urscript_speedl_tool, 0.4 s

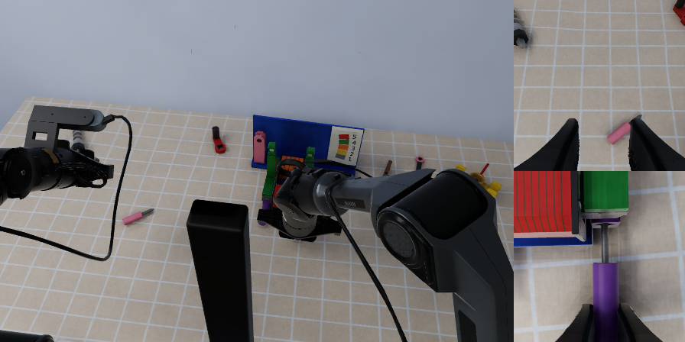R 78 745 522, 6 94 33, 98 0 -19, 14. L -273 559 524, 9 69 72, 99 0 -12, 27. Camera 766, 0 74 67, 100 0 0

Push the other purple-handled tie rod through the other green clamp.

speedl(in_tool([0.022, 0.000, 0.008, 0.00, 0.00, 0.00]), a=5) # right
rq_move(255) # right
speedl(in_tool([0.000, 0.000, 0.000, 0.00, 0.00, 0.00]), a=5) # left
rq_move(183) # left
